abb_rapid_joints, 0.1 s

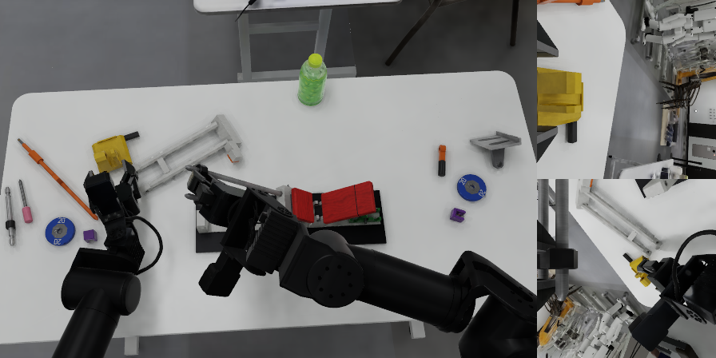R joints -43 -21 67 -105 74 6 54, 492 118 255, 67 50 -54, 1 72 69, 24. L joints -17 25 -32 -64 43 -4 30, 606 337 59, 90 28 -34, 30 -95 0, 65. Camera 154 25 1107, 37 -2 -93, -6 -100 0
T_ROB_R: MoveAbsJ [-43.4,-20.6,67.5,-105.3,74.4,5.9,54.4], vmax, fine, tool0;
T_ROB_R: g_MoveTo 24.5;
T_ROB_L: MoveAbsJ [-17.3,25.5,-31.8,-63.6,42.9,-4.3,30.5], vmax, fine, tool0;
T_ROB_L: g_MoveTo 65.0;

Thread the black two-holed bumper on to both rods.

T_ROB_R: MoveAbsJ [-42.8,-22.5,67.0,-109.0,74.4,6.2,56.0], vmax, fine, tool0;
T_ROB_R: g_MoveTo 24.8;
T_ROB_L: MoveAbsJ [-22.1,22.0,-31.8,-53.5,41.8,-6.7,26.4], vmax, fine, tool0;
T_ROB_L: g_MoveTo 65.4;
